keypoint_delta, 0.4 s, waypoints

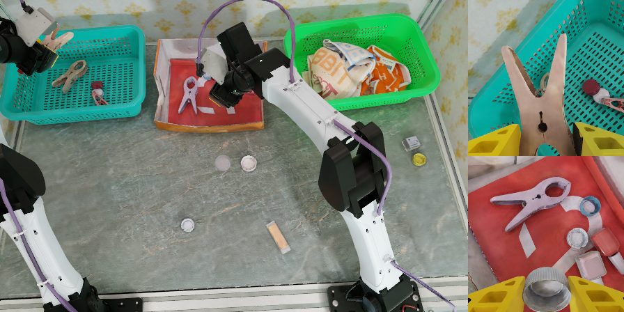R -38 738 495, -42 83 36, 49 -13 86, 30. L -449 655 554, 15 76 64, 76 32 -56, 38. Camera 858, -1 92 39, 100 1 0

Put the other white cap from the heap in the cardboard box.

R475554553476475525466470514 L522469491507492505521493503
